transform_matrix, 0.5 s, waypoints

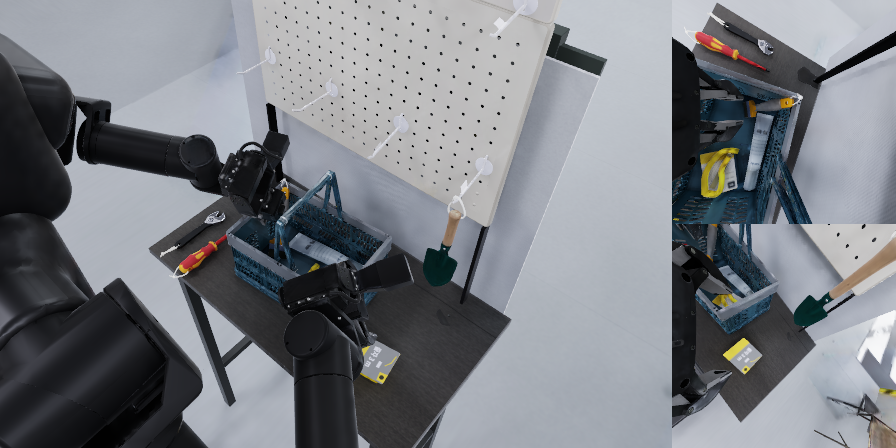R 415 -196 208, 53 -2 -84, -52 -80 -31, 106. L 483 115 151, 33 15 -93, 38 -92 -1, 32. Camera 3 -508 1013, 49 45 -75, 67 -74 0
right matrix: 0.666 -0.521 0.535 0.415 -0.605 -0.796 -0.022 -0.196 0.437 -0.309 -0.845 0.208; gripper: 0.106
left matrix: 0.864 0.382 0.327 0.483 0.351 -0.924 0.150 0.115 0.359 -0.014 -0.933 0.151; gripper: 0.032

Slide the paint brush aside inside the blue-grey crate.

right matrix: 0.550 -0.782 0.293 0.476 -0.824 -0.566 0.037 -0.114 0.137 -0.261 -0.956 0.202
left matrix: 0.801 0.451 0.394 0.499 0.366 -0.890 0.273 0.128 0.474 -0.075 -0.878 0.092; gripper: 0.031
